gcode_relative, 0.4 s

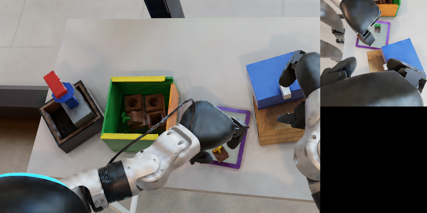R 326 -202 168, 0 59 -81, 100 1 0, 52, tips -22 54 131, -25 114 125, -51 43 53. L 281 -89 37, -13 -11 -99, 61 -79 0, 36, tips 20 58 127, 17 96 125, 47 33 51. Camera 1 -199 854, 40 25 -88, 12 -97 -23

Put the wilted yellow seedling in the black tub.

T1 G91 G1 X-0.1 Y0.1 Z0.4 A0.0 B-0.2 C-0.1 S59.0
T2 G91 G1 X0.0 Y0.4 Z-8.0 A0.0 B0.0 C-0.1 S34.3
